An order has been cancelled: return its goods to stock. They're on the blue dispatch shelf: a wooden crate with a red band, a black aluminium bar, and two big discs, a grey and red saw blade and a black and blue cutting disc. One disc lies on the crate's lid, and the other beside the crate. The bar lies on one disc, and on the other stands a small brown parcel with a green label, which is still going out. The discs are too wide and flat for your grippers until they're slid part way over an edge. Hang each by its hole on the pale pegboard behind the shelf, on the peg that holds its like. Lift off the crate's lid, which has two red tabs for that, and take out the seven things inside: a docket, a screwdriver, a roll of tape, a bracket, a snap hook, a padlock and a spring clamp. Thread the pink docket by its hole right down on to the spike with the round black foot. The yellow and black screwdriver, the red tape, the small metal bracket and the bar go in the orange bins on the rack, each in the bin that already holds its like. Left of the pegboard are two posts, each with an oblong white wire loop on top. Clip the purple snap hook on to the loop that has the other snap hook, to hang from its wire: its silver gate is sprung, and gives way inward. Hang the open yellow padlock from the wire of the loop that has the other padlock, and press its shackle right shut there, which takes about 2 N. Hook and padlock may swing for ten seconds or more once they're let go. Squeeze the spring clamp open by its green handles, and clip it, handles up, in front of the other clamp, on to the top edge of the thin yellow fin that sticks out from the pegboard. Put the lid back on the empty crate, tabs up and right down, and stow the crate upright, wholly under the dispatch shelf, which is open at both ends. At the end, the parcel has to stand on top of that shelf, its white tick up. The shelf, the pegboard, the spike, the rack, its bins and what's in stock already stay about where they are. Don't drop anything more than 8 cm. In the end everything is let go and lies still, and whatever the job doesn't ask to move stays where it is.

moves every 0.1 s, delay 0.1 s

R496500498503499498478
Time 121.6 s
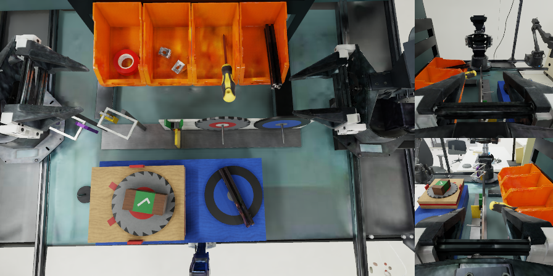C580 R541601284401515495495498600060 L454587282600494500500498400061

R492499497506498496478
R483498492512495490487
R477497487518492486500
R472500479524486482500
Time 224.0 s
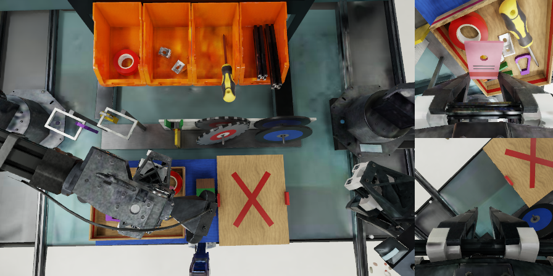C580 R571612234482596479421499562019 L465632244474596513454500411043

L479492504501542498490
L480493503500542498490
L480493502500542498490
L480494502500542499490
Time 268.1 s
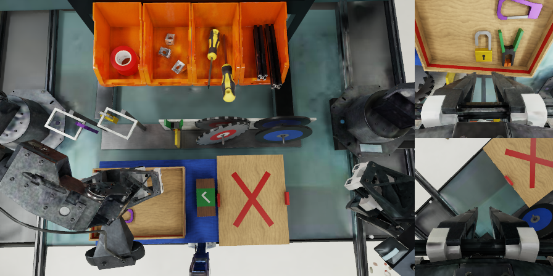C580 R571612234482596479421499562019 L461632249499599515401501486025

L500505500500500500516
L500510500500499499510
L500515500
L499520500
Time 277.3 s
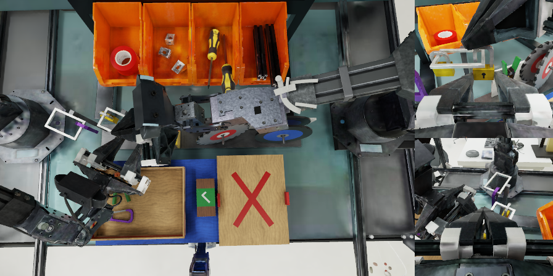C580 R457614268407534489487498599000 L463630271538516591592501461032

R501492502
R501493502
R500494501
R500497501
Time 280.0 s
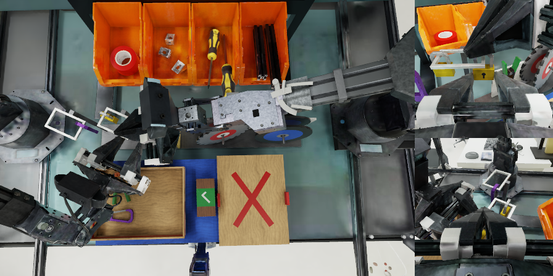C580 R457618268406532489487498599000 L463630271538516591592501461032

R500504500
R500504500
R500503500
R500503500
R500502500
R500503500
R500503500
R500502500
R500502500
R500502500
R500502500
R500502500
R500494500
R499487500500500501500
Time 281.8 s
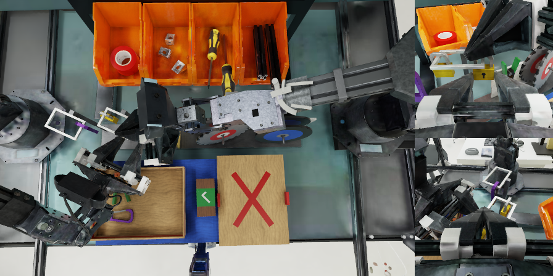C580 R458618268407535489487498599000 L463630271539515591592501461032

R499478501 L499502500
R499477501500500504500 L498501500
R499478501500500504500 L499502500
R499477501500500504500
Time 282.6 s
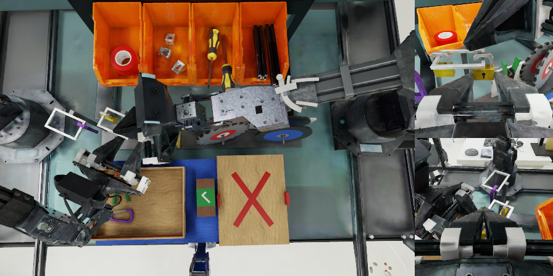C580 R458613269407534489488498599000 L463630271538516591592501461032

R499495499
R499497500
hold
hold
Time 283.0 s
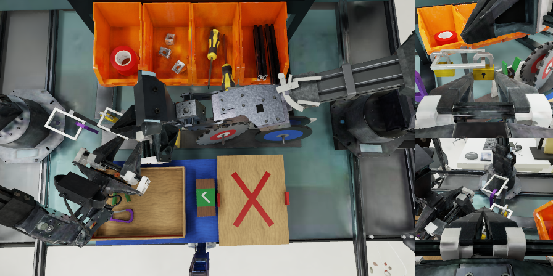C580 R457612269406533489488498599000 L463630271538516591592502461032

hold
hold
hold
hold
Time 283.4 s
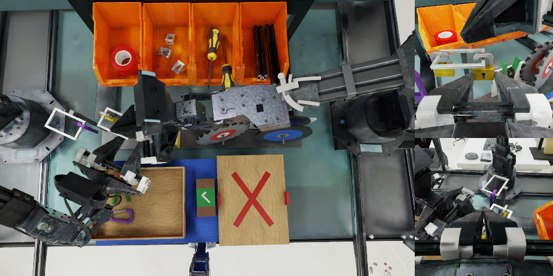C580 R457612269406533489488498599000 L463630271538516591592501461032

L500500500500500499514
L500499500499500499513
L500500499500500500511
hold
hold
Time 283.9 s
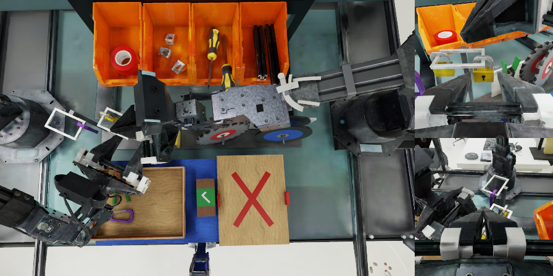C580 R457612269406533489488498599000 L463630271538516591592501461043

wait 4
R508500500500500497500 L500499495499500499500
R516501501501499494500 L499498491
R533496502501499489500 L494499482
R547495502502499484500 L490500475
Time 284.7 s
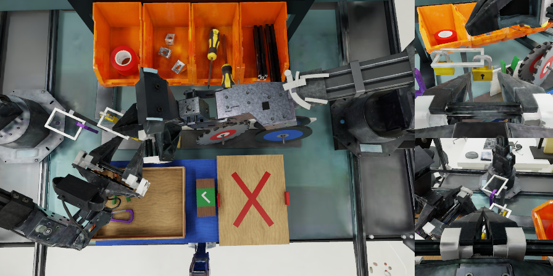C580 R462610269408537489487497599000 L462629268538517591592500462043

R556498487502496482500 L487501466495495500500
R559504471503493481500 L485500461491489500500
R560511452503489481500 L485497454478476501500
R560516440504486481500 L486494448467465502500
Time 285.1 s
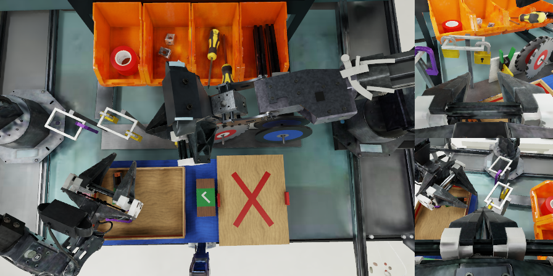C580 R481605263417554485480498598000 L457628255526528592596495474043

R563518441504485482500 L488494448461464505500
R543518463503490487500 L493498468474477505500
R522515484502495492500 L498501487488489503500
R507516498502499495500 L500502498497496501500
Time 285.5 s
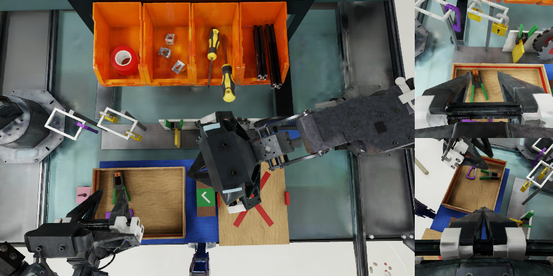C580 R496606248427564476467498594000 L455626242499558582600495505043

R503515500501500496500 L501502500
R503514500501500496500 L502502501
R503514501501500496500 L502502501
R502512501501500497500 L501502501
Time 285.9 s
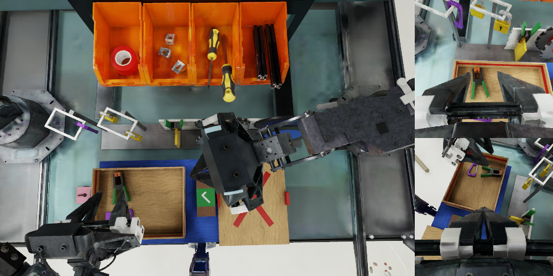C580 R497607248428566476467498594000 L454626241497559581600495507043

R501510500
R499507500
R500504499
R500502500
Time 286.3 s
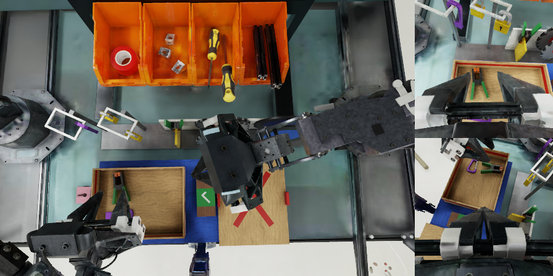C580 R497609248429567477467498594000 L455627242497559581600495508043

hold
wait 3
R504500496500499499500 L501503497498499500505
R510501493501498498500 L502506494495497500505
R525502483502494495500 L499515490492494502500
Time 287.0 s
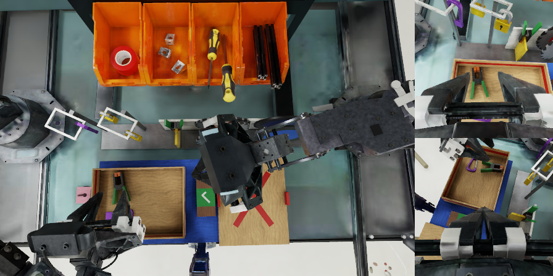C580 R498611248431568477467498594000 L455627241495561579599495509047

R537499473502491493500 L497522487489492503500
R553496465504487491500 L497521489490492503500
R563497463505485489500 L498516491492494502500
R570498468506485488500 L499508496496497501500
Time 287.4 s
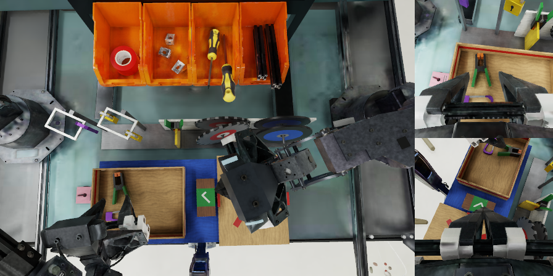C580 R514612238443577473455498589000 L454634237487569571598500519047

R572499473507485488500 L499503498
R574500481508484488500
R575501486508484488500
R575501493509484488500 L499500500
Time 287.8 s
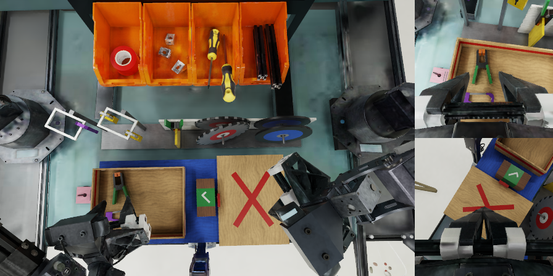C580 R539612231460587471439498579000 L454635237486570570598500519047

R576501498510484488500 L499501500
R568501503510485489500 L498501501
R560502507510486491500 L498502501501500501500
R542502507507490494500 L498501502
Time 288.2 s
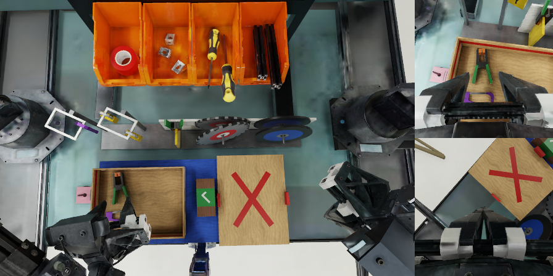C580 R563612232477594476425499567000 L454635237486570570598500520047

R529502505505493495500 L497502502
R515502503503497497500 L497501502
R507501501 L497502503
R504501500 L498502503
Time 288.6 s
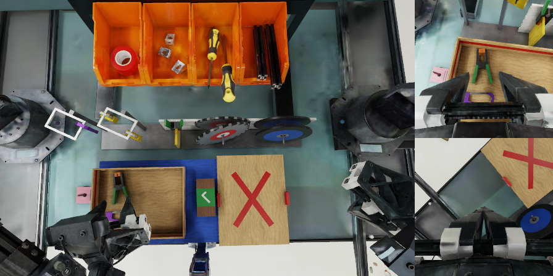C580 R570612234482596479422499563000 L454635237486570570598500520047

R503502500 L498501502
R502501499 L498500501
R502501499
R502502499
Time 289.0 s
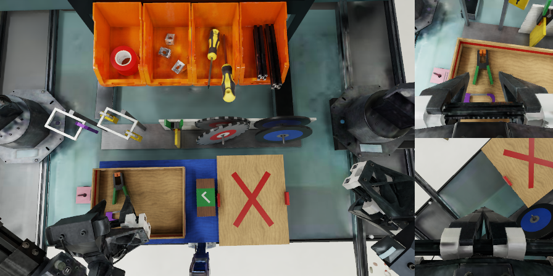C580 R570612234482596479422499562000 L454635237485570570598501520047

hold
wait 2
L499502501501500501500
L497505503
L498511501
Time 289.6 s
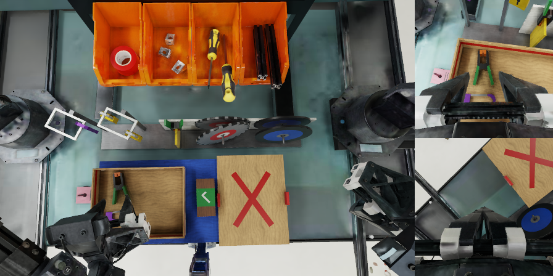C580 R571612233482596479422499562000 L453636238485569571598501520047

L500515500
L501519498
L501521499
L501517498
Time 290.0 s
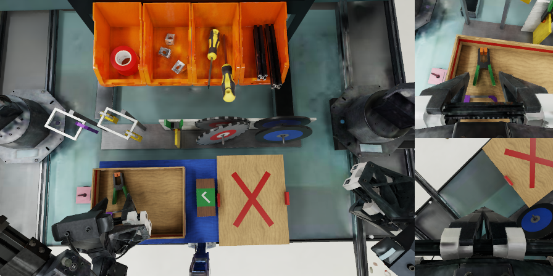C580 R571612233482596479422499562000 L453641238485569571598501520047

L501512499
L501507499
L501504499
L500503499
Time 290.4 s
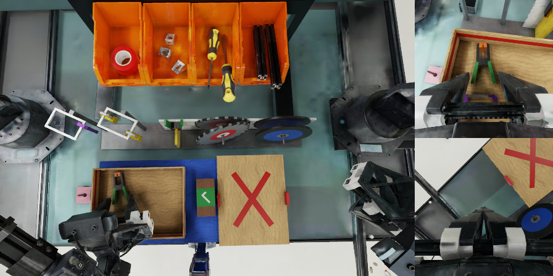C580 R571612233482596479422499562000 L453644238485569571598501520047

L500502499
L500502500
hold
hold
L500501500499500500460
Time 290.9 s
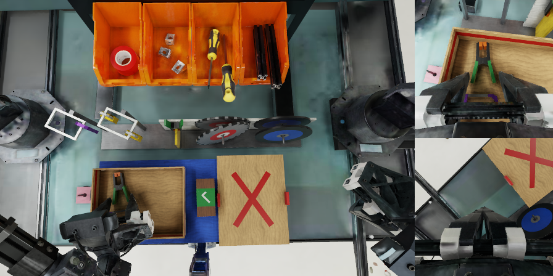C580 R571612233482596479422499562000 L453644238485569571598501520047

L500501500499500500460
L500500500500500500466
L500499500500500500477
L500499500500500500477
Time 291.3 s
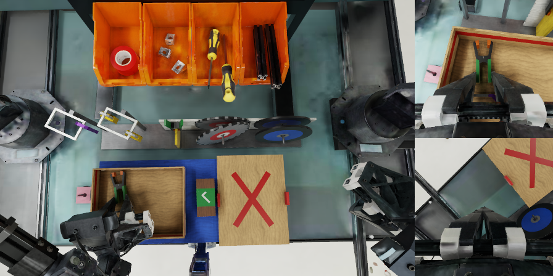C580 R571612233482596479422499562000 L453644237485569571598502520024

L500500499500500500477
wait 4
L501492499498500499490
L502486498497500498490
L503474497495500497490
L503463496492501496490
L499449507486498496490
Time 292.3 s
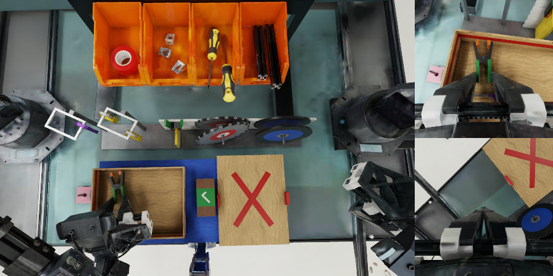C580 R571612233482596479422499562000 L453641237485570569598501520024

L494440519481495495490
L498441526480504501490
L504448526482515507490
L511466522489531517490
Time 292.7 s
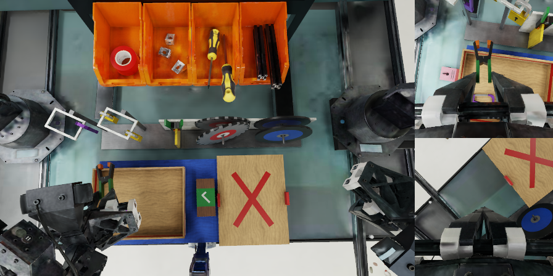C580 R571612233482596479422499562000 L453620244487584552599507513024

L517478519495542522490
L522483517497548524490
L524485517498549525490
L525488518500548526490
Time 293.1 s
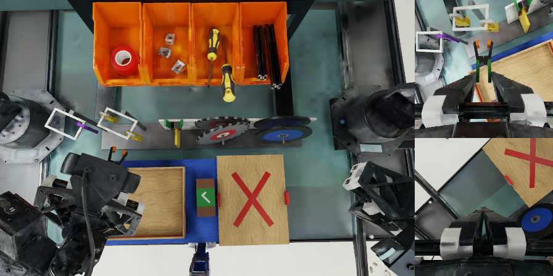C580 R571612233482596479422499562000 L458615250491584554581538455024

L526491518501547526490
L526493518501547527490
L526495518501546528490
L527498518502546529490
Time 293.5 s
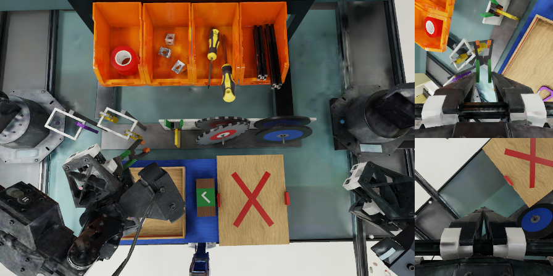C580 R571612233482596479422499562000 L464613256494581559521558421024

L527499518502546530490
L527501518502545530490
L527502518502545531490
L527505518503544532490
